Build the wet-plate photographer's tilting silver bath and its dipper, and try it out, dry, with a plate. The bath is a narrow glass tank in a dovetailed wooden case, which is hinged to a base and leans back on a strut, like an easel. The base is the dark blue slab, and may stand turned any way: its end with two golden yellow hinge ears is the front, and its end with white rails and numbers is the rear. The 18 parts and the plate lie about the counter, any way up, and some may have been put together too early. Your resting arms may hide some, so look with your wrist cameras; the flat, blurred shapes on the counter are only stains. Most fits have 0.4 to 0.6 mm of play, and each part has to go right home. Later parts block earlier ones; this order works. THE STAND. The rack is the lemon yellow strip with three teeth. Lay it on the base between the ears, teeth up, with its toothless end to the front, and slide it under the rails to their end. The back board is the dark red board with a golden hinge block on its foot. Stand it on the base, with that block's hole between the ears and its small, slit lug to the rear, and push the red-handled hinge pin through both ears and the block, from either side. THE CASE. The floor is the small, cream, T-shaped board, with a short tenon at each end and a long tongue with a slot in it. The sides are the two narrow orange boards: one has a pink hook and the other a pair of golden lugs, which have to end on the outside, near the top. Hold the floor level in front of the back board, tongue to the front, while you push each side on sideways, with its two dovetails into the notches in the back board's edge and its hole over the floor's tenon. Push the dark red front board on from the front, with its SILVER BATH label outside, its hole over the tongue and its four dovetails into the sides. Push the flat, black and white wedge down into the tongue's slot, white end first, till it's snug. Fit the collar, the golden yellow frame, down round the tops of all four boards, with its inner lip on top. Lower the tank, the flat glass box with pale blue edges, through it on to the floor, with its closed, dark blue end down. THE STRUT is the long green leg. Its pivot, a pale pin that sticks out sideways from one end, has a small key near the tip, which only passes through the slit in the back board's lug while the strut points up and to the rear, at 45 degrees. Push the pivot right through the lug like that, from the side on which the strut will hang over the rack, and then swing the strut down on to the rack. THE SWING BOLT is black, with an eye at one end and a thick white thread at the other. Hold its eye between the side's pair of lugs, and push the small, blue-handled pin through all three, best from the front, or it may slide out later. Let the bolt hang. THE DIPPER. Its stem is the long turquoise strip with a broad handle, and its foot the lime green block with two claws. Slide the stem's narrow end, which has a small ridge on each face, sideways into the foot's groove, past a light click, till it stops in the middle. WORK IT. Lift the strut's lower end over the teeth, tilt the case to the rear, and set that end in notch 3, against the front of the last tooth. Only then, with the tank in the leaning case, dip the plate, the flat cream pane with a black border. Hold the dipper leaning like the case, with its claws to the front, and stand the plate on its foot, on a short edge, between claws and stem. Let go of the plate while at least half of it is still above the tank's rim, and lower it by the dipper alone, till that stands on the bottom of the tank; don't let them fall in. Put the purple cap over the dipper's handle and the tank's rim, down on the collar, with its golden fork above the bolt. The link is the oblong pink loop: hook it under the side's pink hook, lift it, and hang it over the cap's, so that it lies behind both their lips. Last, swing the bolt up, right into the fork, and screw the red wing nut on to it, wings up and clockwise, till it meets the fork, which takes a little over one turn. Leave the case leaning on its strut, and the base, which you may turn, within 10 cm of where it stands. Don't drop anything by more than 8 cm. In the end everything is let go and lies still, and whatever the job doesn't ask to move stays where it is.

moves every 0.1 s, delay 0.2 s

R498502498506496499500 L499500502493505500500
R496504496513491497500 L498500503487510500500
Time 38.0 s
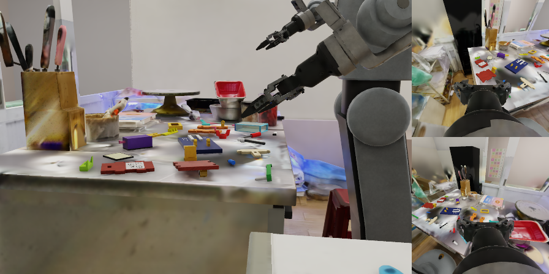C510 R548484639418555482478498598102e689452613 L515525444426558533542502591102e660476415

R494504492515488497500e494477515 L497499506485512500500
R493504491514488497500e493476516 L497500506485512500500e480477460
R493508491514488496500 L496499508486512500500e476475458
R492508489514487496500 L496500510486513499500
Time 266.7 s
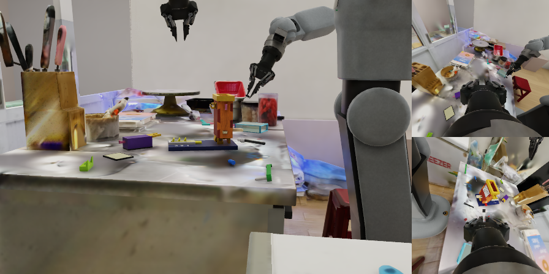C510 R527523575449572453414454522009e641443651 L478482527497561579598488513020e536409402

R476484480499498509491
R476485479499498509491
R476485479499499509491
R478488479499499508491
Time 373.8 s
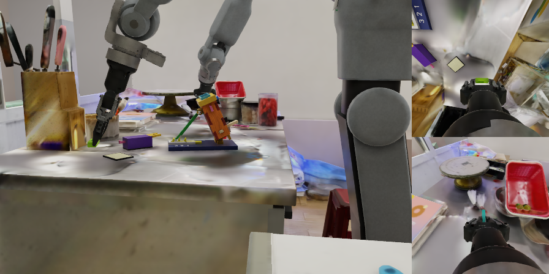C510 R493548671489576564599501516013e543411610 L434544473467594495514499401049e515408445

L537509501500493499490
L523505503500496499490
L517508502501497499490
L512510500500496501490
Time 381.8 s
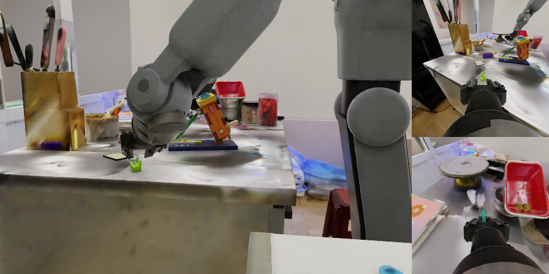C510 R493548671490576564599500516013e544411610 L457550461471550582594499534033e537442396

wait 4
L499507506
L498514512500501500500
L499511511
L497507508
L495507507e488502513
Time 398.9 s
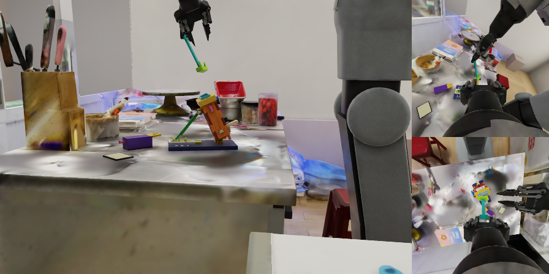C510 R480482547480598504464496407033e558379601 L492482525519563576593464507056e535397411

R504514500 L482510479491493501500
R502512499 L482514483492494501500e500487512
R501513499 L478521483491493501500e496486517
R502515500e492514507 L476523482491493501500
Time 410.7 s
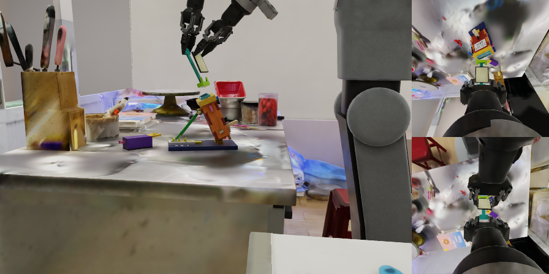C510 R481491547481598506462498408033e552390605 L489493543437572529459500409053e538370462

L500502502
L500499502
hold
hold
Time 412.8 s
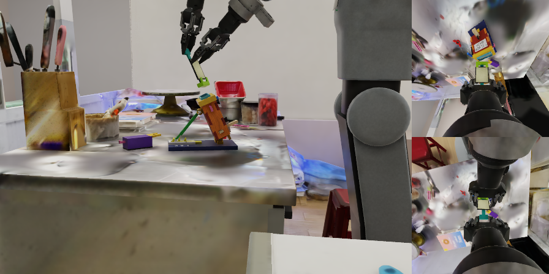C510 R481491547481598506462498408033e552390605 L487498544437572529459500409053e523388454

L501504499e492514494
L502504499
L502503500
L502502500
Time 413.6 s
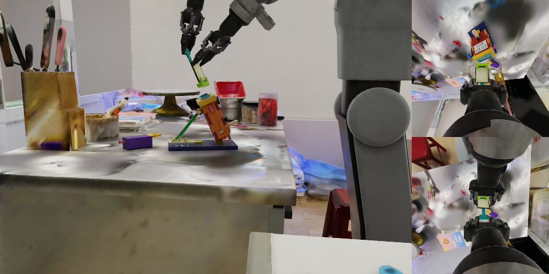C510 R480491547481598506462498408033e552390605 L488500544437572528459500409053e521391453

hold
L500500500500500500514
L500500500500500500513
L500499500500500500511
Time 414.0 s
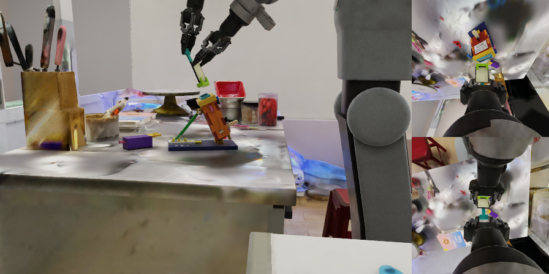C510 R480491547481598506462498408033e552390605 L488500544437572528459500409054e521392453

Le496507494
L504495499e498506490
L509492497
L515483494
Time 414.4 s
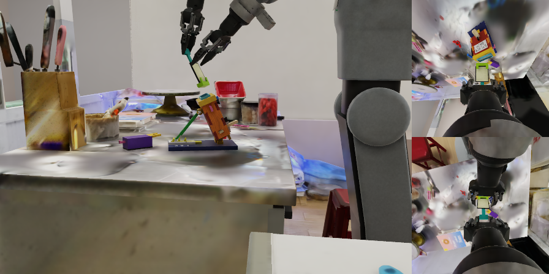C510 R480491547481598506462498408033e552390605 L488499544437572528459500409065e521392451

L519477491
L517481491505499499500
L513487491510497498500
L508495488514494497500
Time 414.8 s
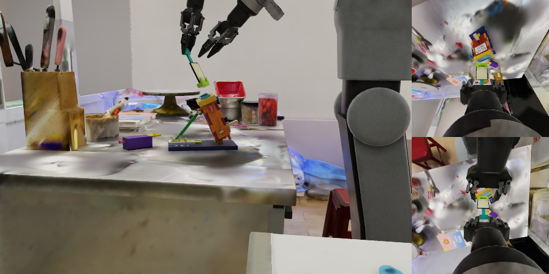C510 R480491547481598506462498408033e552390605 L495491541437572531461505408065e523391443

L504499488516493496500
L500507485516493495500
L497510485516493495500e499538456
L495515483515493494500e502545453
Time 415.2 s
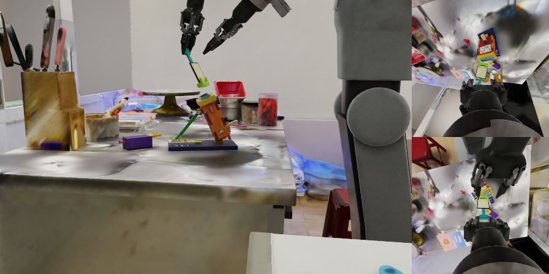C510 R480491547481598506462498408033e552390605 L496490537438567540469526409065e524397430

L494516483516494493500
L491518483516494493500
L489520482516493493500
L487521482515493493500e522545458
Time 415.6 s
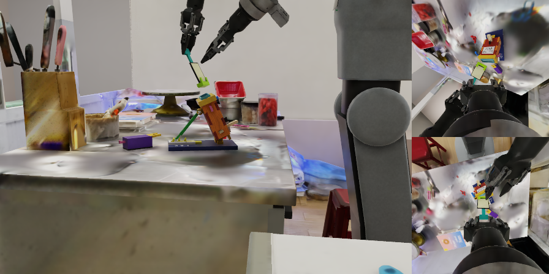C510 R480491547481598506462498408033e552390605 L493496531440562551480550416065e527413412

L484522481515493492500e526544460
L484522482516494491500
L483521482515494492500
L484521483514494492500
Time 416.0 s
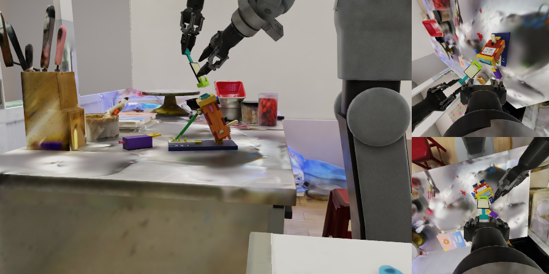C510 R480491547481598506462498408033e552390605 L488504525442555560494570429065e536428397

L486518485512495492500
L488513488508496494500
L490510490508497495500
L493509492508498495500
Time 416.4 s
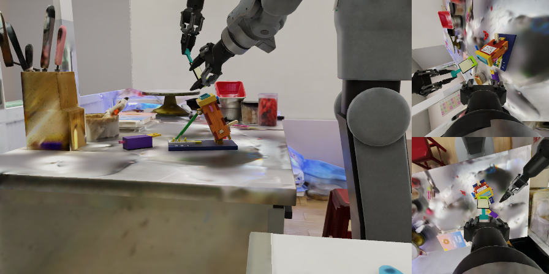C510 R480491547481598506462498408033e552390605 L483511520444549567507583445065e544435389

L492510490506497495500e502495499
L494507494505498497500e498492501
L496506495503499498500
L498506495504499496500
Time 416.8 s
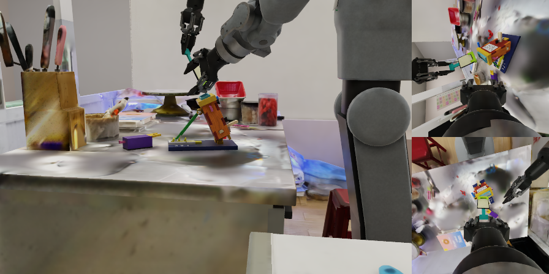C510 R480491547481598506462498408033e552390605 L481513518445546570513587453065e546435388

L497505495506498495500
L495506494507498495500e500497500
L495506494507498495500e499495501
L496506495503499497500
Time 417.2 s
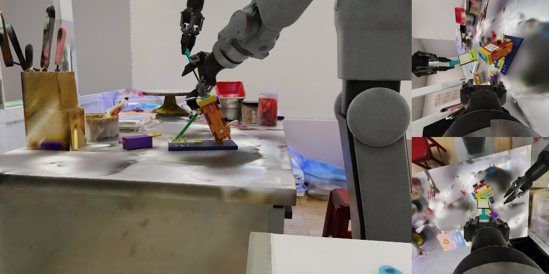C510 R480491547481598506462498408033e552390605 L480514517447542573520591463065e546435388

L499504497
hold
hold
hold
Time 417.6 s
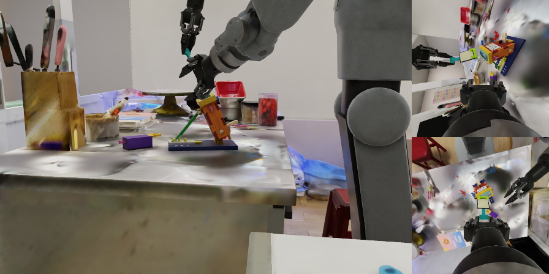C510 R480491547481598506462498408033e552390605 L479515516447542574522591464065e546434388

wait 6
R499500497500497500490
R499501494500493501490
R499501492500491501490
R501502492500491500490
R499502492500491501490
R500502492500491501490
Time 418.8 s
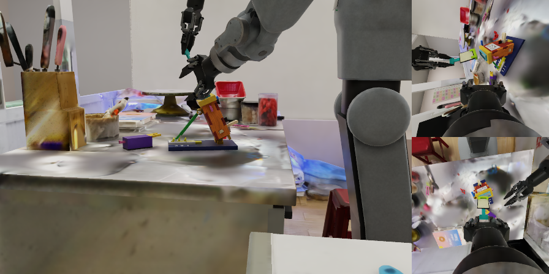C510 R480491545480598504472498404033e552390606 L479515516447542574522591464065e546434388

R501502492500491501490e496509504
R500502493500492501490e496510505
R501502492500492500490
R500502492500491500490
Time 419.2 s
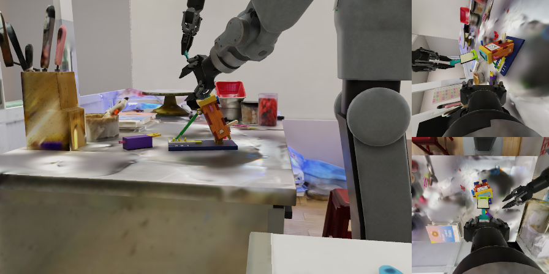C510 R480491542477597502484498401033e551392606 L479515516447542574522591464065e546434388

R499502492500491501490
R500502492500492501490
R501502492500491501490e496510504
R500502492500491501490e496511505
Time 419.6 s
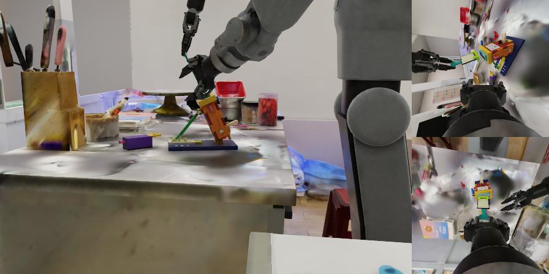C510 R479492539476597499498499400033e550394607 L479515516447542574522591464065e546434388

R501502492500492500490
R500501492500492500490
R500501495500495500490
R501503497500497500490
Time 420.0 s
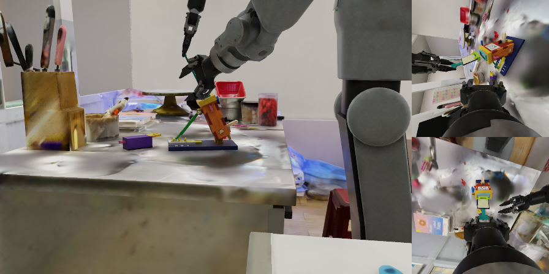C510 R479492537476597497510499400033e550396608 L479515516447542574522591464065e546434388

R501504497
R502504497
R502504498
R502504499e498507504
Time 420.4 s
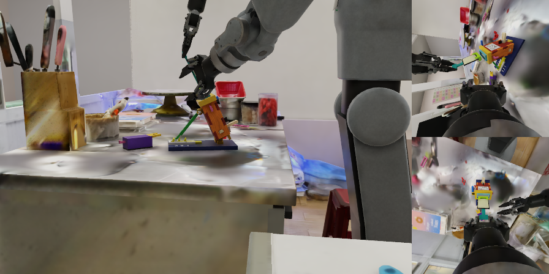C510 R480493536476597496511499401033e549397609 L479515516447542574522591464065e546434388

R502505499e498507504
R501503499
hold
hold
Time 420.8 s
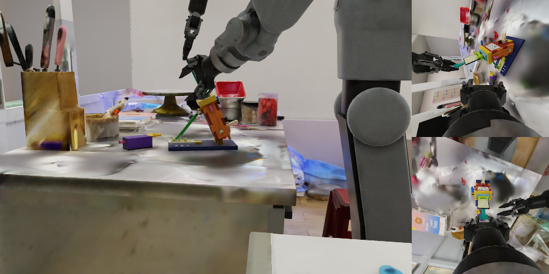C510 R480495536476597496512499401033e549399609 L479515516447542574522591464065e546434388

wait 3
R502502500500501502490
R503503500501502503490
R505504500501502502490
R503502501
R502502502
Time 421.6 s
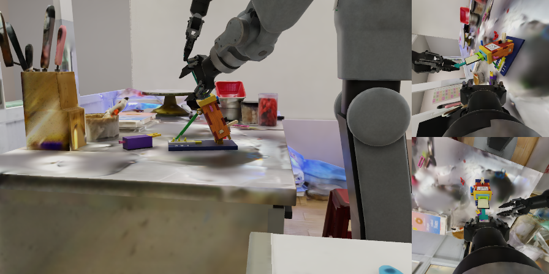C510 R481496535473596497509500400033e549399610 L479515516447542574522591464065e546434388

R500501502
R500502502
R501502501
R501502501
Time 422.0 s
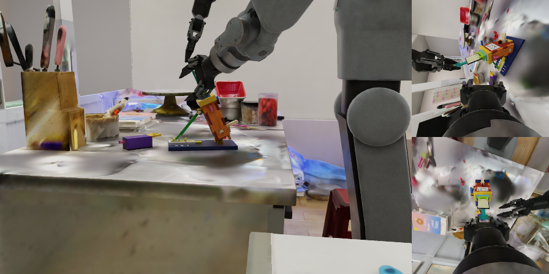C510 R481496536472596498509500400033e549399610 L479515516447542574522591464065e546434388

R501504501
R502505502
R502504502
R502504501e498506502
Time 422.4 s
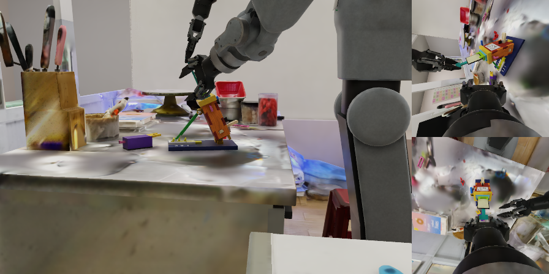C510 R482497536472596498509500400033e549400610 L479515516447542574522591464065e546434388

R502505501e498507502
R503505500
R502504501
R501503501
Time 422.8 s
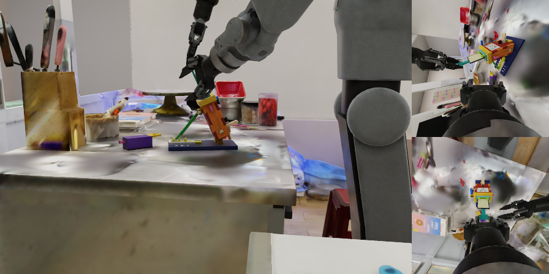C510 R483499536473596498509500400033e548401611 L479515516447542574522591464065e546434388

R502504501
R502505501
R503506501
R502506501
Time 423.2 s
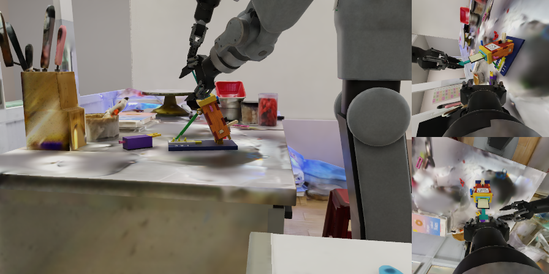C510 R483500536472596498509500400033e548402611 L479515516447542574522591464065e546434388

R502504501
R502504502
R502505501
R502506501
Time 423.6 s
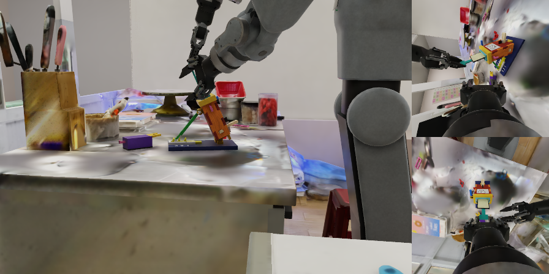C510 R484502536472596498509500400033e548402611 L479515516447542574522591464065e546434388

R503506501
R502505501
R502505501
R502505502
